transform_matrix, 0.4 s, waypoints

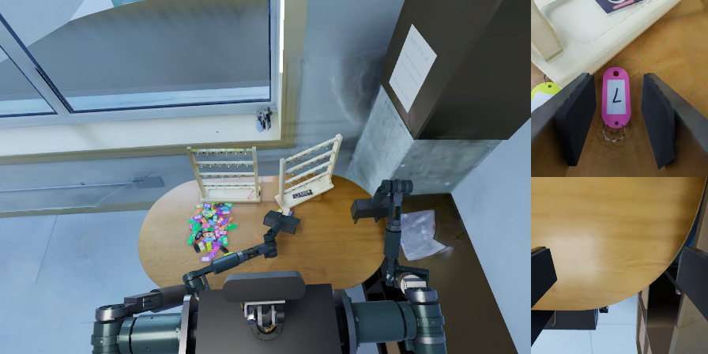R 426 -426 207, 2 -1 -100, 2 -100 1, 80. L 557 -125 26, 65 -37 -66, -42 -90 9, 29. Camera -95 -11 1415, 53 -1 -85, -5 -100 -2
right matrix: 1.000 0.017 0.016 0.426 0.017 -1.000 -0.010 -0.426 0.015 0.010 -1.000 0.207; gripper: 0.080
left matrix: 0.628 -0.424 0.653 0.557 -0.219 -0.901 -0.375 -0.125 0.747 0.093 -0.658 0.026; gripper: 0.029

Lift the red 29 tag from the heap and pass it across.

right matrix: 1.000 0.019 0.016 0.426 0.019 -1.000 -0.009 -0.425 0.015 0.009 -1.000 0.207; gripper: 0.079
left matrix: 0.640 -0.432 0.636 0.557 -0.239 -0.898 -0.370 -0.118 0.731 0.085 -0.677 0.044
